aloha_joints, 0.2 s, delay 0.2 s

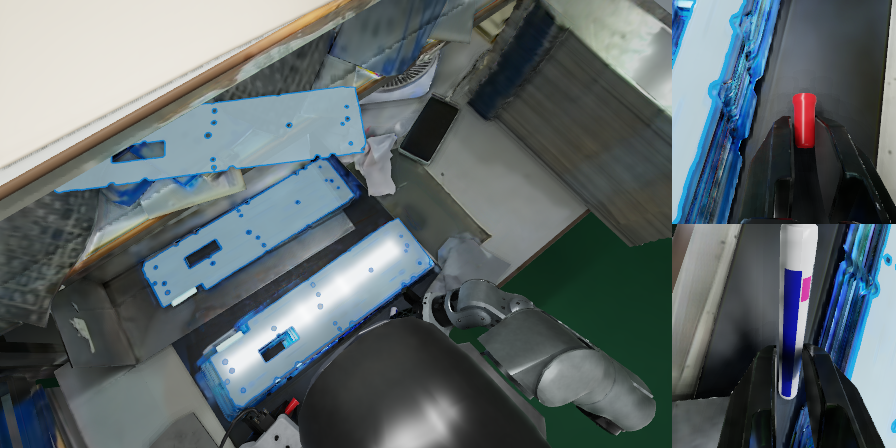R joints 31 -25 2 -44 -47 -21 62, 92 -93 37, 26 54 -80, 87 24 44, 12. L joints 38 56 5 -33 3 -6 -45, 98 137 24, 24 -64 -73, -97 -16 -18, 12. Camera 118 19 718, 26 -20 -94, -62 -79 0
[0.670, 0.974, 0.082, -0.580, 0.046, -0.102, -0.784, 0.15, 0.549, -0.428, 0.035, -0.770, -0.817, -0.373, 1.087, 0.15]

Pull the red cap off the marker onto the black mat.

[0.642, 0.959, 0.034, -0.518, 0.079, -0.133, -0.767, 0.00, 0.514, -0.376, 0.081, -0.677, -0.884, -0.397, 1.068, 0.10]
